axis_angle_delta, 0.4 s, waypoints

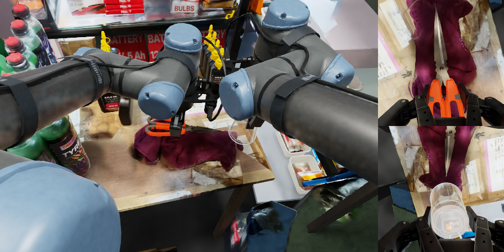R 506 -248 165, 0 0 -100, 100 -9 0, 60. L 532 -65 96, 0 0 -100, -97 26 0, 53. Camera 76 -5 752, 57 -11 -81, -11 -99 6

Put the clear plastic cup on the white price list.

right position: 0.0 0.0 0.0; rotation: 0.34 0.92 0.17 0.1; gripper: 6.0
left position: -0.1 -0.8 0.0; rotation: 0.53 0.58 -0.62 0.1; gripper: 1.2
